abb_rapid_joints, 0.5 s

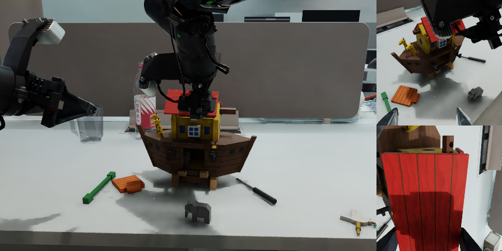R joints 48 110 99 -47 35 -45, 395 -21 186, 69 -7 -72, 72 -10 69, 53. L joints -15 38 25 -6 24 11, 255 162 205, 71 -62 -32, -66 -75 -1, 51. Camera -223 -18 306, 96 4 -26, 4 -100 0
T_ROB_R: MoveAbsJ [48.3,109.8,98.7,-47.5,35.1,-45.2], vmax, fine, tool0;
T_ROB_R: g_MoveTo 53.3;
T_ROB_L: MoveAbsJ [-15.1,37.6,24.9,-6.4,24.5,10.7], vmax, fine, tool0;
T_ROB_L: g_MoveTo 50.8;

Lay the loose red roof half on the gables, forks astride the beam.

T_ROB_R: MoveAbsJ [47.7,111.1,99.0,-46.0,37.1,-46.1], vmax, fine, tool0;
T_ROB_R: g_MoveTo 12.4;
T_ROB_L: MoveAbsJ [-15.2,37.7,25.1,-6.6,24.5,10.8], vmax, fine, tool0;
T_ROB_L: g_MoveTo 49.9;
